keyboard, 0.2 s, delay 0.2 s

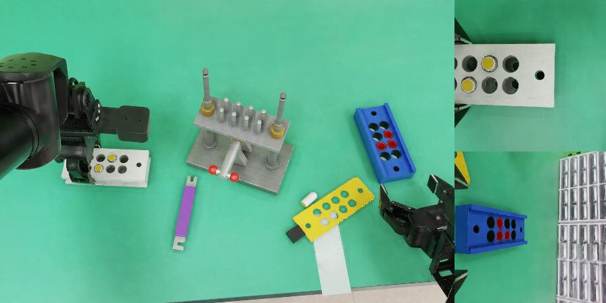R 311 799 362, -20 34 92, 98 0 21, 85. L -247 808 405, 0 100 0, -5 0 -100, 60. Camera 831, 0 88 47, 100 0 0

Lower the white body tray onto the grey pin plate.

L> r20 x42
